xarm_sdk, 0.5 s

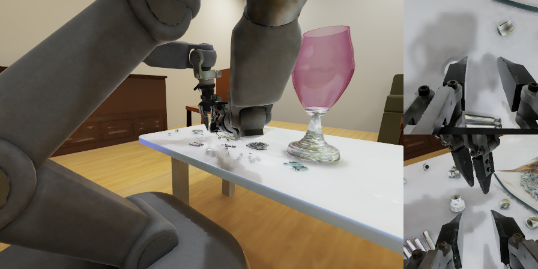R 267 42 58, 47 81 -34, 87 -50 0, 30. L 312 107 50, 14 1 -99, 15 -99 1, 30. Camera -287 -452 217, 68 70 -23, 72 -70 0
right.set_servo_cartesian([266.8, 42.3, 57.5, 179.5, -70.0, 60.3])
right.set_gripper_position(292)
left.set_servo_cartesian([312.1, 107.4, 49.7, 179.3, -8.3, 8.7])
left.set_gripper_position(285)

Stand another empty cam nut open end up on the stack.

right.set_servo_cartesian([266.8, 42.1, 57.6, 179.7, -69.9, 60.2])
right.set_gripper_position(277)
left.set_servo_cartesian([334.1, 100.3, 47.9, 179.6, 5.7, 24.2])
left.set_gripper_position(284)
